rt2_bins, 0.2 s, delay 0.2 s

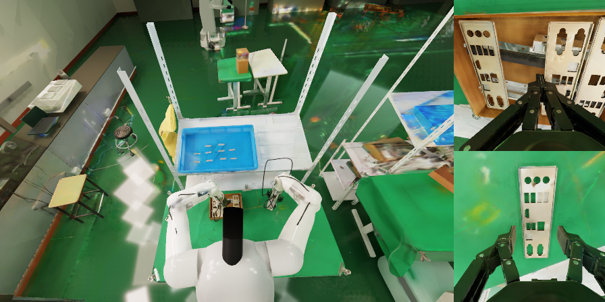R 449 -364 27, 12 -8 -99, 57 82 0, 59. L 433 11 48, 13 -16 -98, 4 99 -15, 0. Camera -98 9 1373, 62 -3 -78, -9 -99 -3

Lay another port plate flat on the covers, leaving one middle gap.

0 128 128 124 128 128 128 100 129 131 128 128 128 128 255
